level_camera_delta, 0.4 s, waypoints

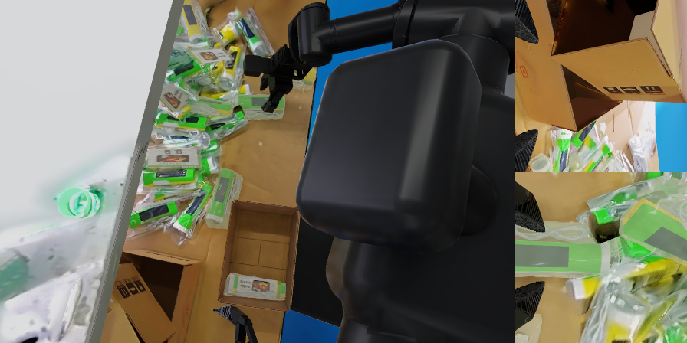R 17 1013 481, -34 94 -2, -6 -1 100, 61. L -130 806 -167, -72 58 39, 46 -2 89, 95. Camera 1065, 0 97 23, 100 0 0

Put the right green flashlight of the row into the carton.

R495522499499503500501 L500500500500500500500
